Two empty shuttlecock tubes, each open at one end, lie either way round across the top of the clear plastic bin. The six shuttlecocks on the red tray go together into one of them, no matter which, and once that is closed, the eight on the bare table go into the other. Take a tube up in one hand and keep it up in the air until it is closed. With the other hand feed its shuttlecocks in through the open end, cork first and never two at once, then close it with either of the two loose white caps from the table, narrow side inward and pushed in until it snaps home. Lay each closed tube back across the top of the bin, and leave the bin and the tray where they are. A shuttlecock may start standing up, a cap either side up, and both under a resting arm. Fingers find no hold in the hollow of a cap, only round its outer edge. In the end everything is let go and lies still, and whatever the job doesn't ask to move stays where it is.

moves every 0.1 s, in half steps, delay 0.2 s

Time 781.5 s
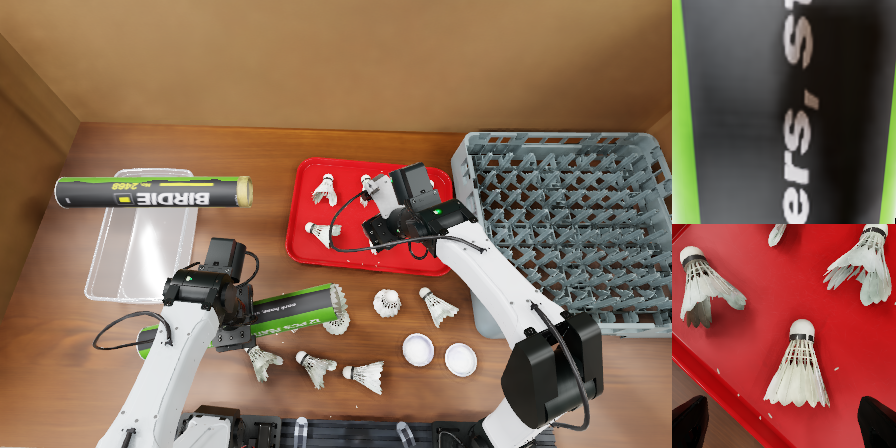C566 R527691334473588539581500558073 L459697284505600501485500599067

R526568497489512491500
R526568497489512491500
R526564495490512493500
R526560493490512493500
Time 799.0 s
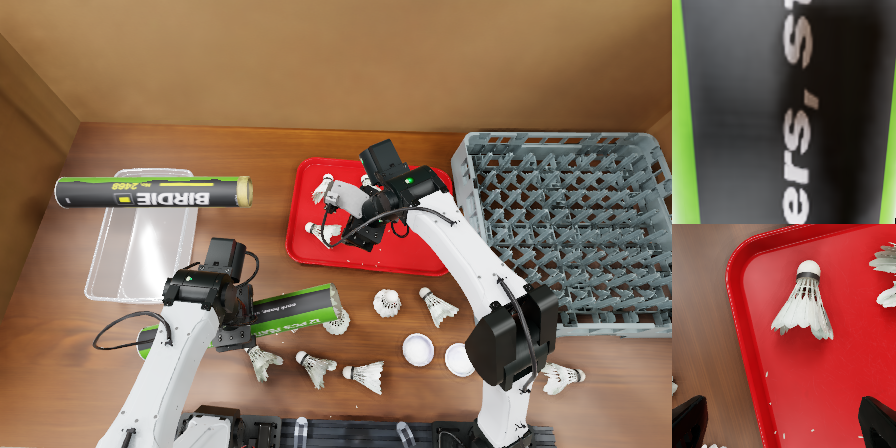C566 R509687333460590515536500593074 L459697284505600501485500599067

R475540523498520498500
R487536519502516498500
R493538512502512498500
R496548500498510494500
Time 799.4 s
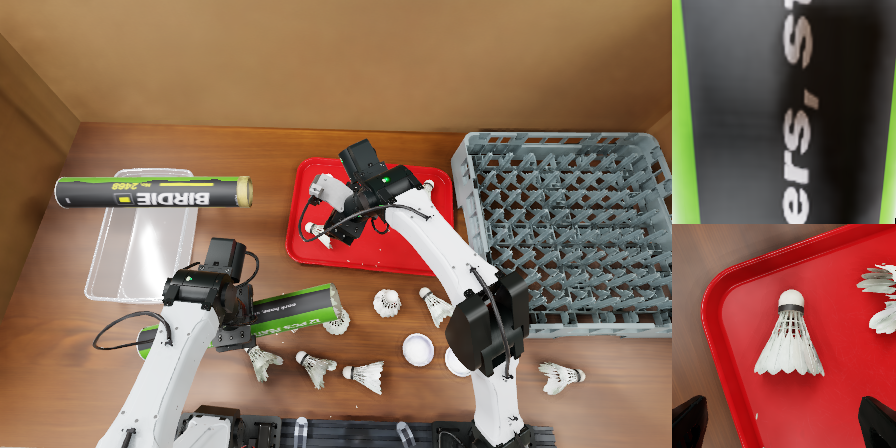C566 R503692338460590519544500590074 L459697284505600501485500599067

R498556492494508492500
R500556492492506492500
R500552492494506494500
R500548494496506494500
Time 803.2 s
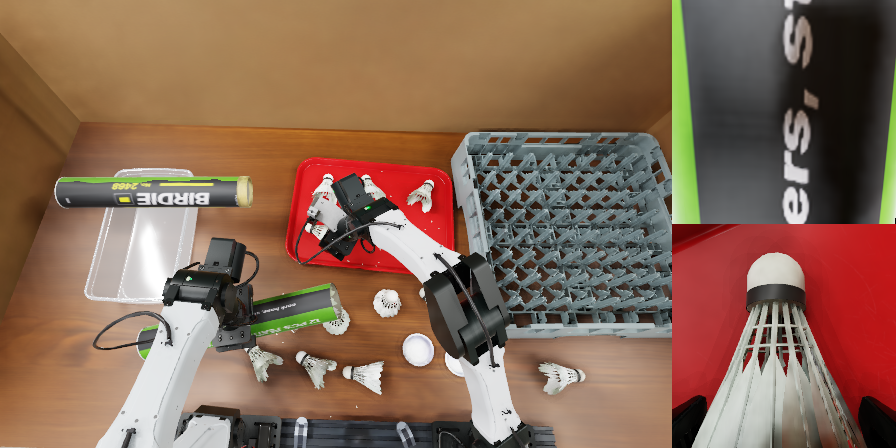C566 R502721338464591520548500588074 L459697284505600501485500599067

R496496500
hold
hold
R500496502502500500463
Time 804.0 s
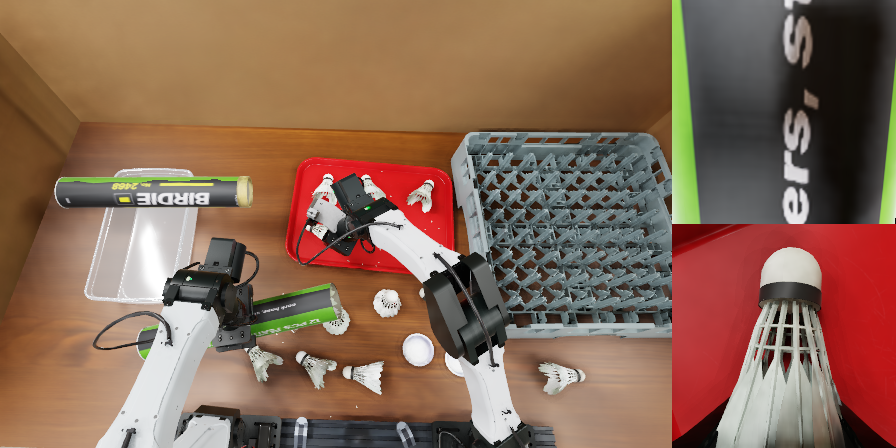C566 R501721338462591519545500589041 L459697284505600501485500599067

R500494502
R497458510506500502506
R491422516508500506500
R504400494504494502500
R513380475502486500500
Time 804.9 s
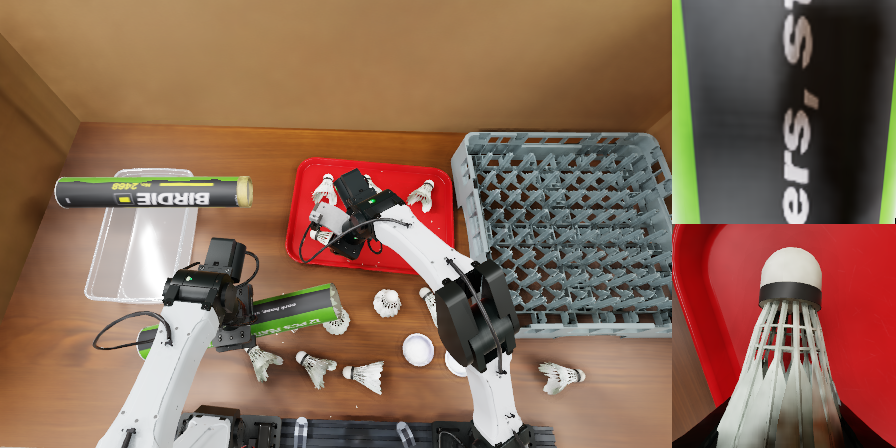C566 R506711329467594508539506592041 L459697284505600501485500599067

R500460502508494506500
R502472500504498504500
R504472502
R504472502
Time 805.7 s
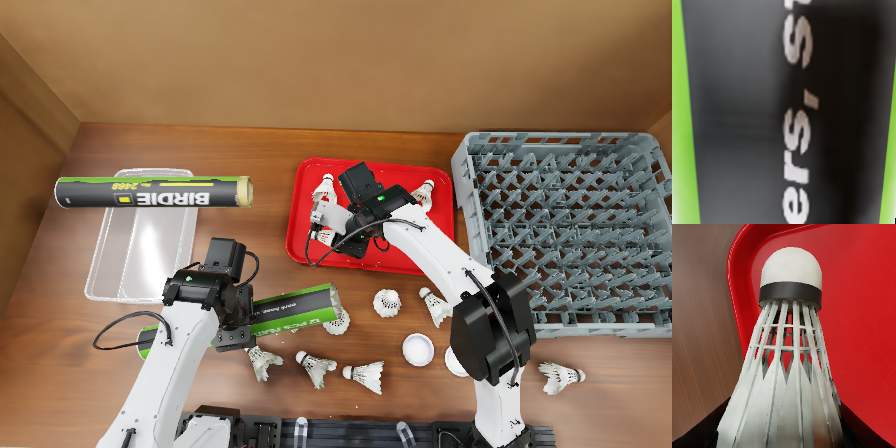C566 R506701327464593509531502595041 L459697284505600501485500599067

hold
hold
hold
hold
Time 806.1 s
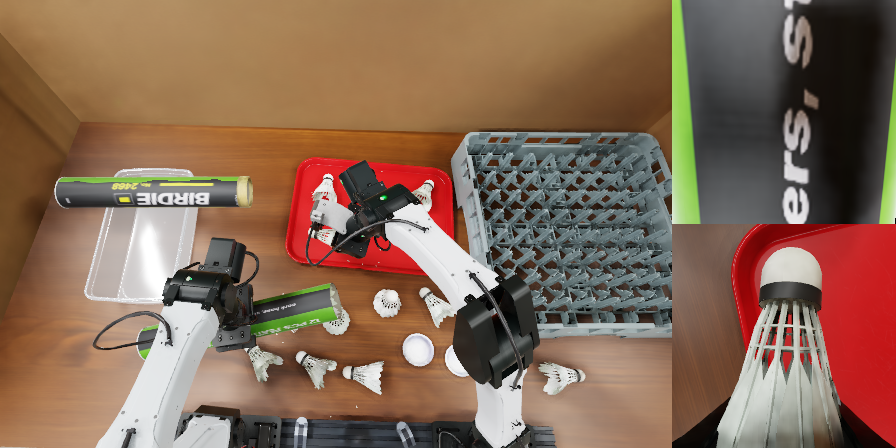C566 R506700327463593510531502595041 L459697284505600501485500599067

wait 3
R525472477502490494500
R547444449503478488500
R565418435507468486500
R572410428511462485500
R576426422509460482500
R578444416505460480500
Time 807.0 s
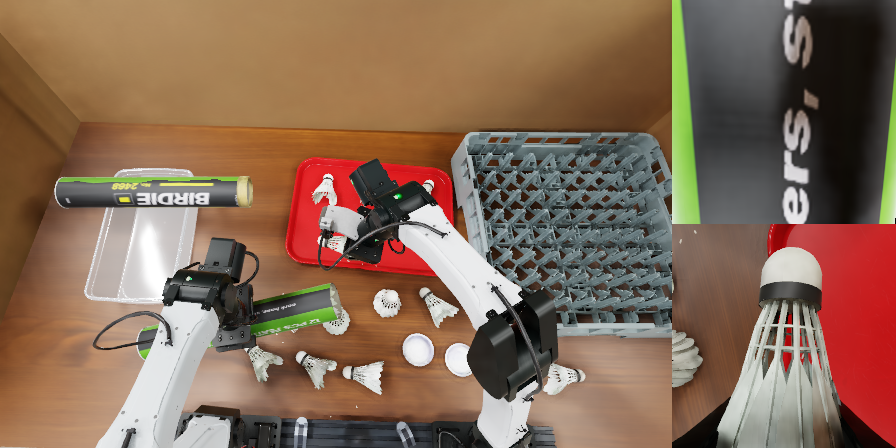C566 R515687317468594505520501598041 L459697284505600501485500599067

R570462424503462482500
R563470433503466484500
R557476439501468486500
R540490458499478488500
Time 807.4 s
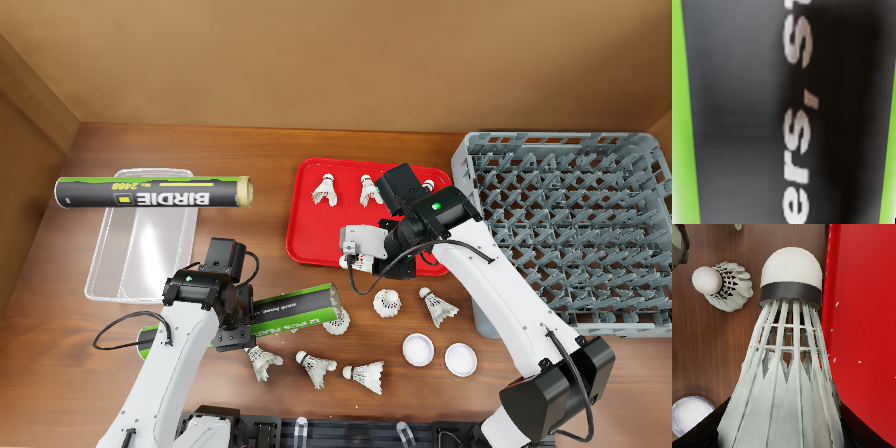C566 R525677306473596502504499600041 L459697284505600501485500599067

R516496453499478488500
R499502436497476486500
R469516442497482488500
R440526457500486492500
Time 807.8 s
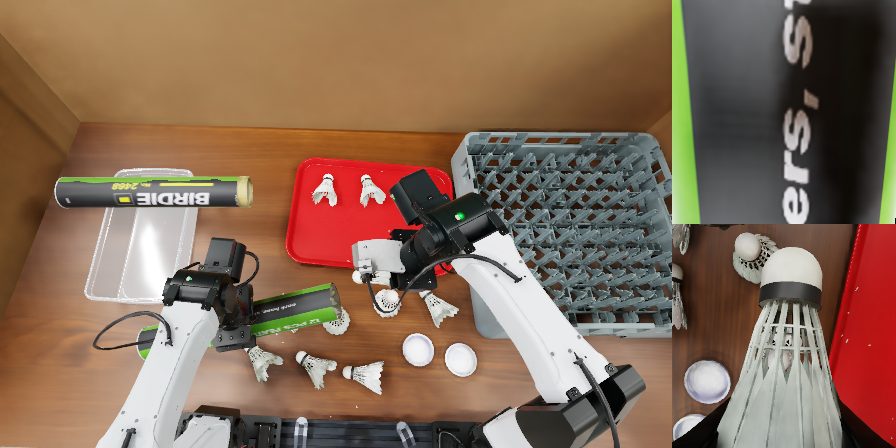C566 R530672298477597500492499600041 L459697284505600501485500599067

R433538475498496492500
R451540485496502492500
R457544490493506490500
R460544492493504490500
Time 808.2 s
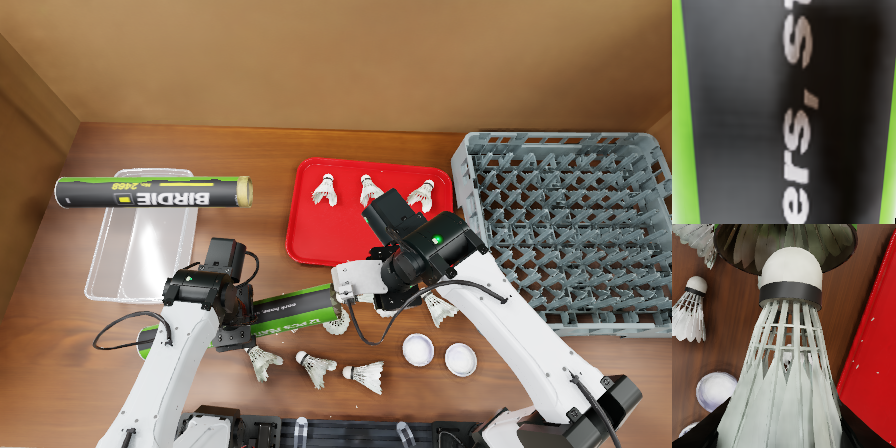C566 R521671292477597500483496598041 L459697284505600501485500599067

R460542492493504490500
R462538496496504492500
R466530500498504492500
R470526502498502494500
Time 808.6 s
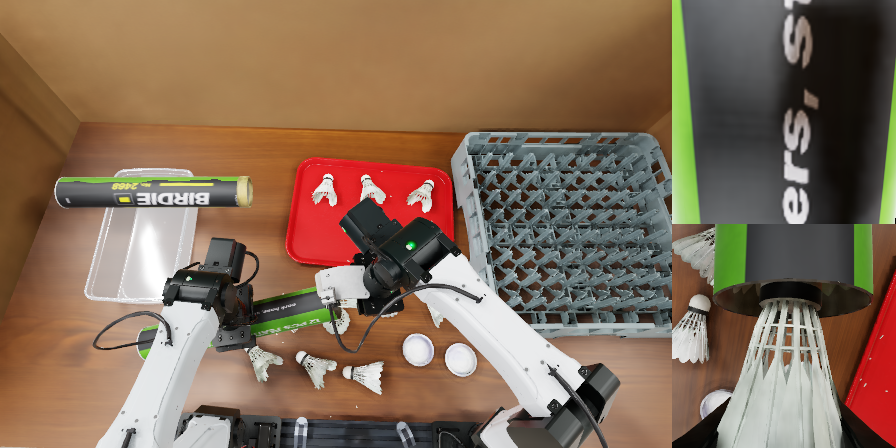C566 R515675290479598497484499599041 L459697284505600501485500599067

R472524501500502494500
R472522501
R472522501
R472522501
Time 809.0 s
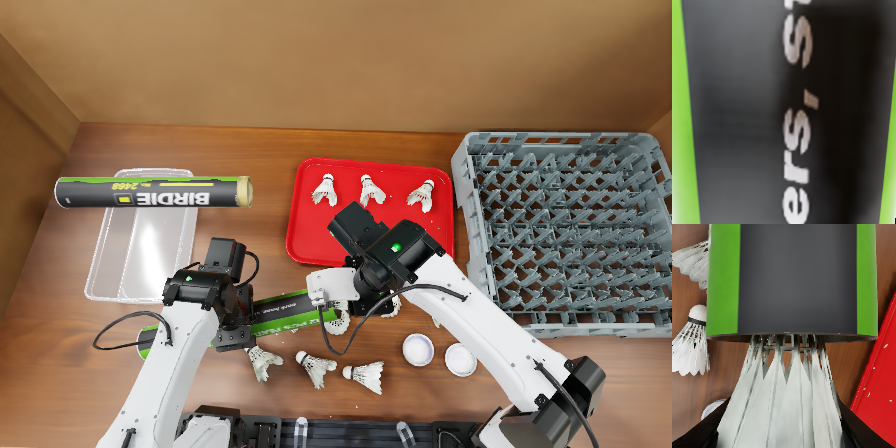C566 R513676290480598497484500599041 L459697284505600501485500599067

R478522503
R482520503
R486518505
R486518503
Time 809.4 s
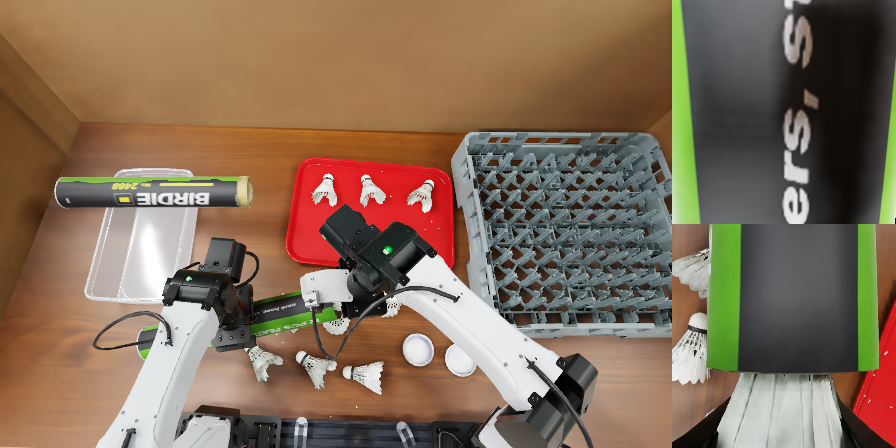C566 R510677289480598497485500599041 L459697284505600501485500599067

R486518503
R490516501
R496508502
hold
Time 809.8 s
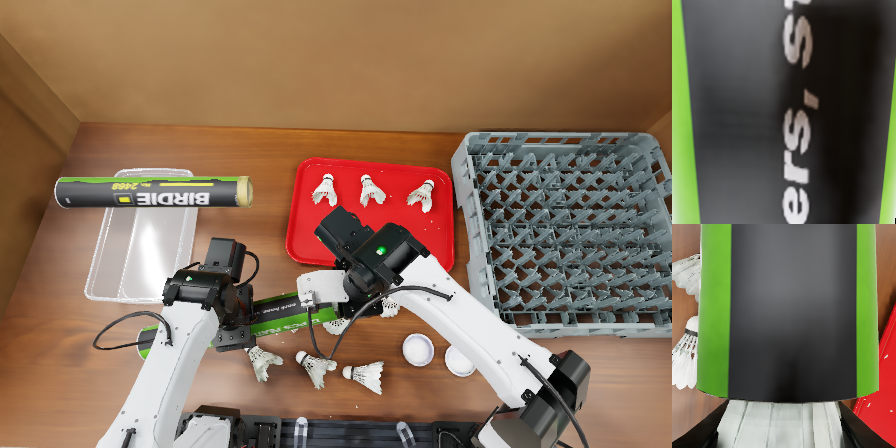C566 R509679289481598497485500599041 L459697284505600501485500599067

hold
hold
R500500500500500500540
R500500500500500500540
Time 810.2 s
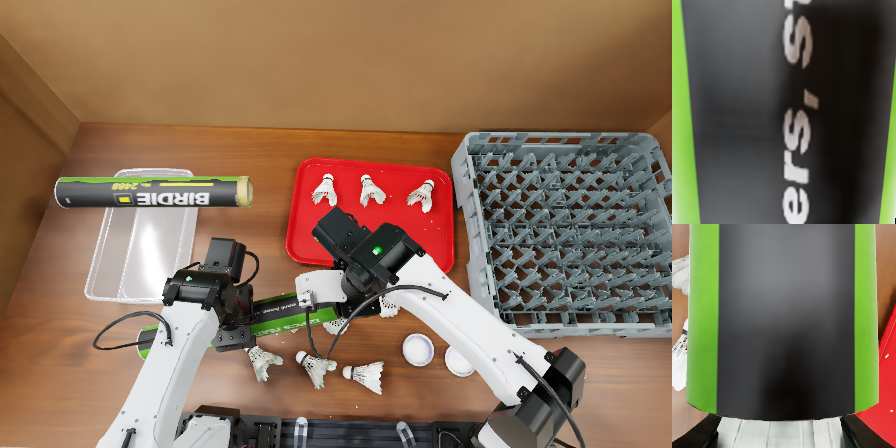C566 R509679290482598497485500599041 L459697284505600501485500599067

R500500500500500500523
hold
R512474503499500510500
R524446507497500518500
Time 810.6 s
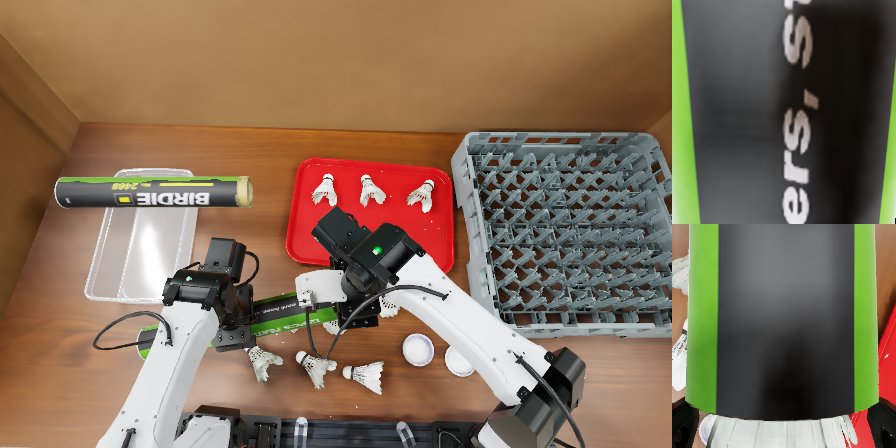C566 R509679290482598498485500599083 L459697284505600501485500599067

R540430506495498528500
R554420507496498536500
R540434498500496530500
R519456489499492520500
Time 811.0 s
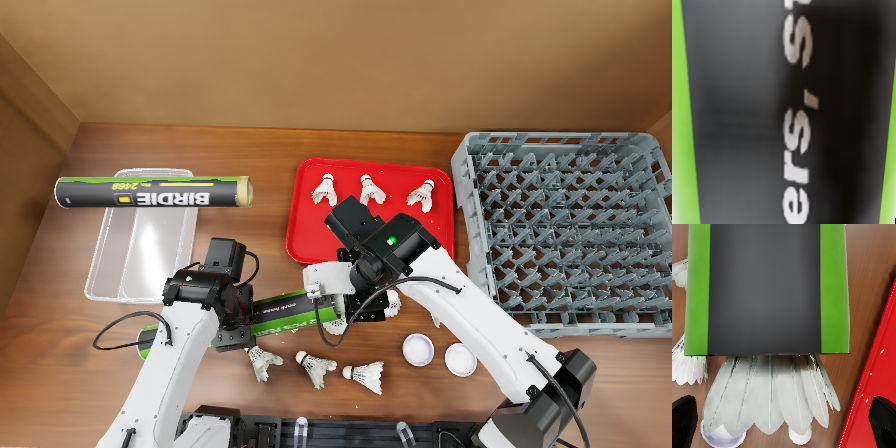C566 R514674293474596496488501599083 L459697284505600501485500599067

R505478484499492512500
R503484486498494508500
R505486488498496506500
R507486488500496506500
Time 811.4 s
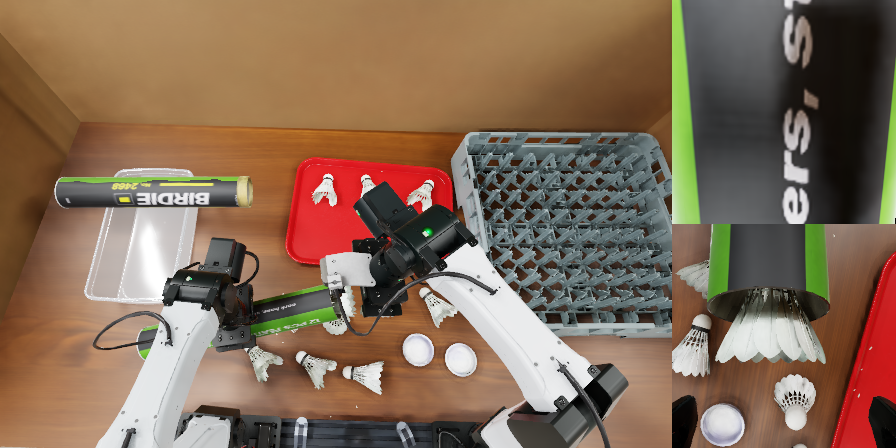C566 R515670293468595496487500599083 L459697284505600501485500599067

R507486490
R508490492
R508500494
R506508498
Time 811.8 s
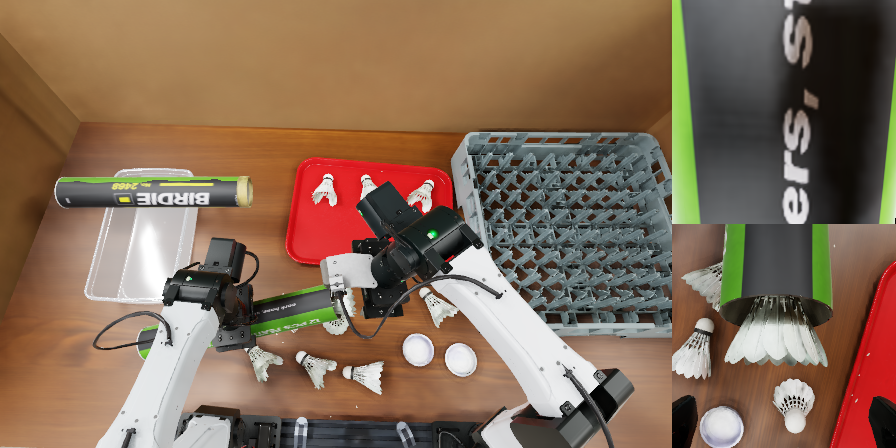C566 R515667292465593496484498599083 L459697284505600501485500599067

R506510498
R504508500
R502506500
hold
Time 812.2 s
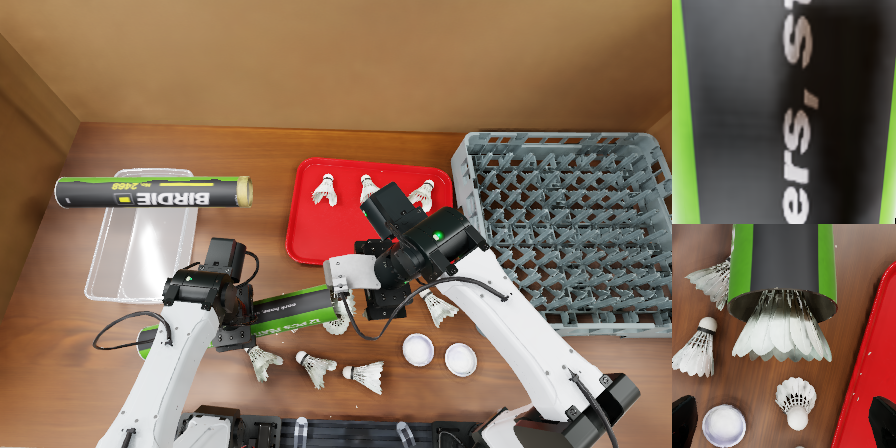C566 R516668291465594495484499599083 L459697284505600501485500599067

hold
R502516500498500502460
R504530500498500506460
R498538502498500508460
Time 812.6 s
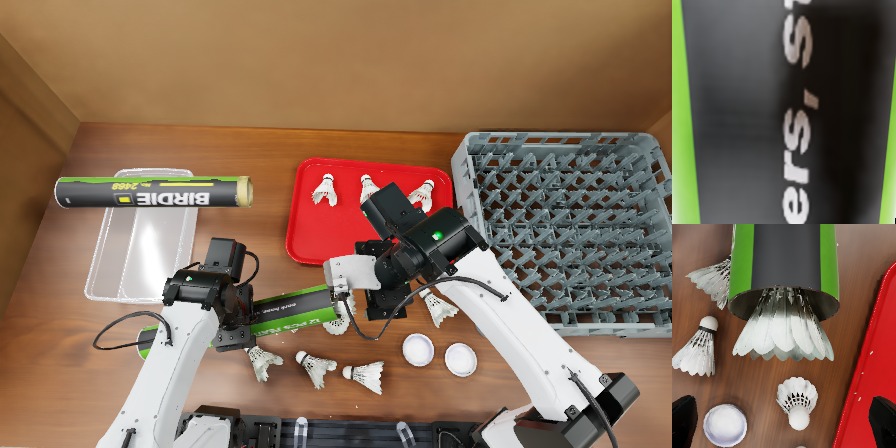C566 R516668291465594495485500599073 L459697284505600501485500599067

R494532500501500510465
R472524495501500510477
R454520492500500506494
R431518488
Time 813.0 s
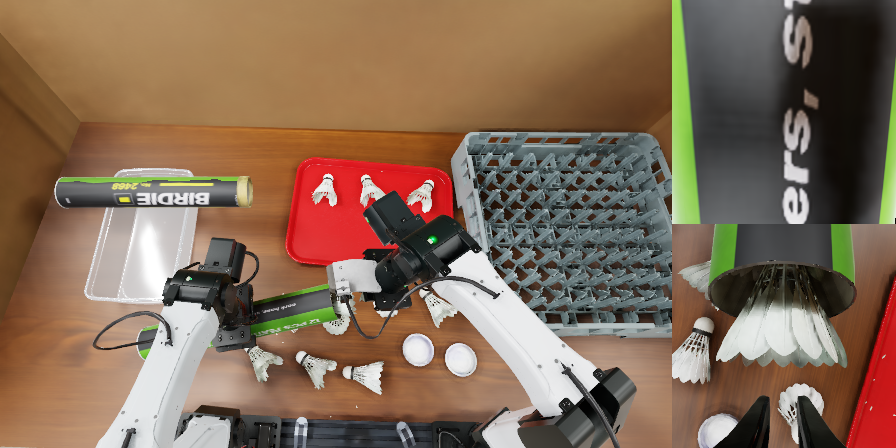C566 R516676291463593493485501599012 L459697284505600501485500599067

R415524480
R435526485
R464524496496506496500
R482512505498506498500
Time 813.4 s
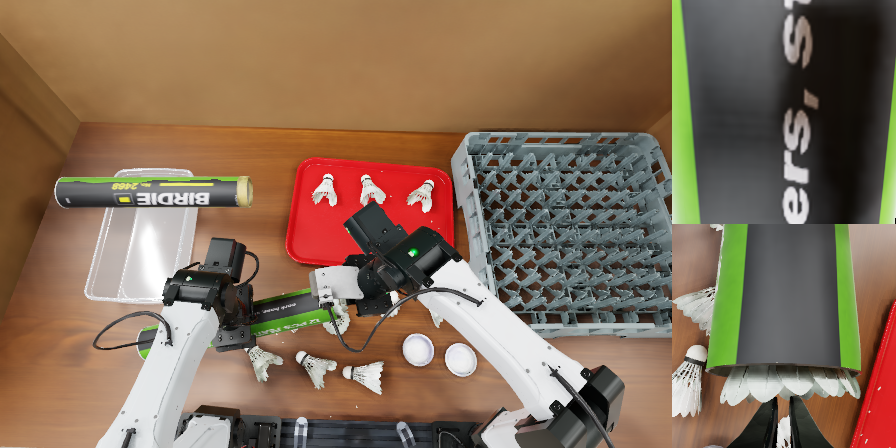C566 R507678289460591494483499599008 L459697284505600501485500599067

R509484510500504502500
R533458512498502504500
R555438515501500510500
R559418527507500520500
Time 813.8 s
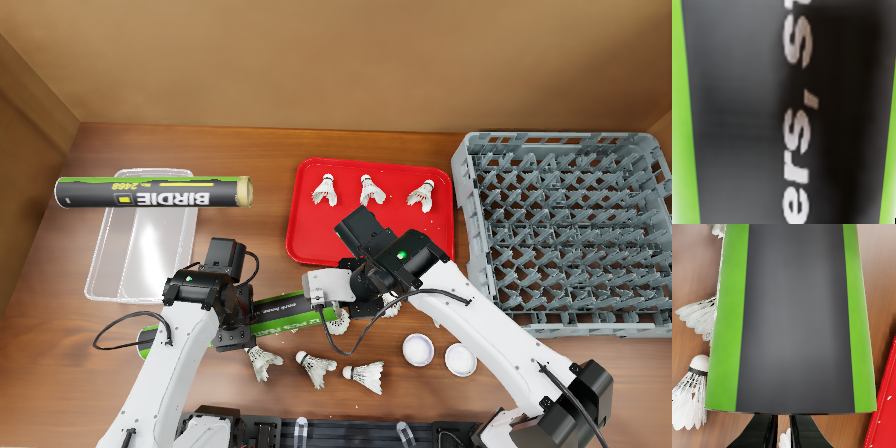C566 R507679288461592492485503599008 L459697284505600501485500599067

R533428522511496519500
R505448514513494515500
R488470507509492512500
R488478507506496508500
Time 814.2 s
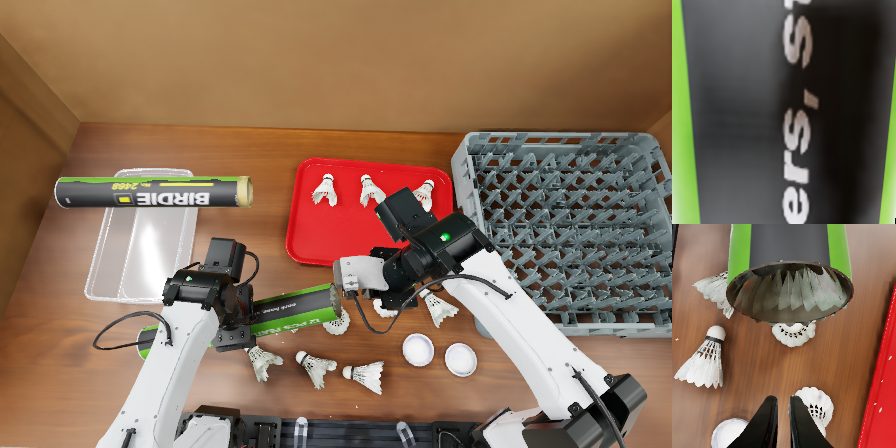C566 R518671290457590491487504599008 L459697284505600501485500599067

R490478507506496506500
R490480509506498506500
R492484506506498504500
R496490504
